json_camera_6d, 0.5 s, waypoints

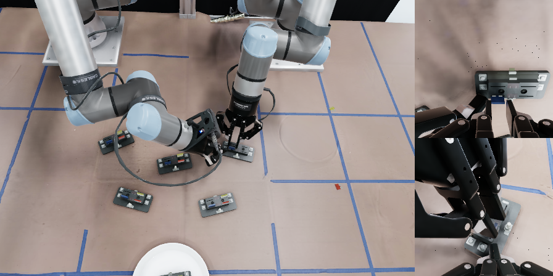R 44 37 881, 62 25 74, 23 85 -47, 0. L 76 14 864, -15 79 60, 97 25 -8, 19. Camera 798, 6 -50 -86
{"right": {"position": [0.044, 0.037, 0.881], "rotation": [0.748, -0.467, -0.471, 0.231, 0.849, -0.475], "gripper": 0.000}, "left": {"position": [0.076, 0.014, 0.864], "rotation": [0.207, -0.565, 0.798, 0.966, 0.246, -0.077], "gripper": 0.019}}

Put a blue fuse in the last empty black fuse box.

{"right": {"position": [0.044, 0.037, 0.881], "rotation": [0.750, -0.465, -0.470, 0.229, 0.850, -0.474], "gripper": 0.000}, "left": {"position": [0.075, 0.018, 0.864], "rotation": [0.227, -0.693, 0.684, 0.967, 0.242, -0.076], "gripper": 0.007}}
